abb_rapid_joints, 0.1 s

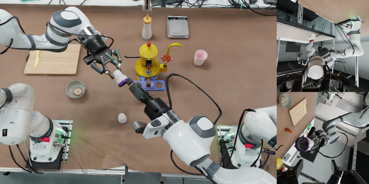R joints 10 -79 75 -145 11 174 -54, 85 53 473, 78 62 -9, -20 38 90, 69. L joints -85 -22 51 -140 -60 93 -60, 162 125 414, -77 -61 -20, 63 -78 -6, 37. Camera -285 17 1158, 44 2 -90, 3 -100 -1
T_ROB_R: MoveAbsJ [10.1,-79.2,74.9,-145.3,10.7,173.9,-54.4], vmax, fine, tool0;
T_ROB_R: g_MoveTo 68.7;
T_ROB_L: MoveAbsJ [-84.9,-21.7,50.7,-139.7,-60.3,92.9,-59.7], vmax, fine, tool0;
T_ROB_L: g_MoveTo 36.9;

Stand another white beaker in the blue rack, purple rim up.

T_ROB_R: MoveAbsJ [10.1,-79.9,74.4,-144.9,10.8,173.2,-54.5], vmax, fine, tool0;
T_ROB_R: g_MoveTo 69.3;
T_ROB_L: MoveAbsJ [-86.6,-19.1,54.7,-137.7,-65.8,85.2,-59.3], vmax, fine, tool0;
T_ROB_L: g_MoveTo 0.0;
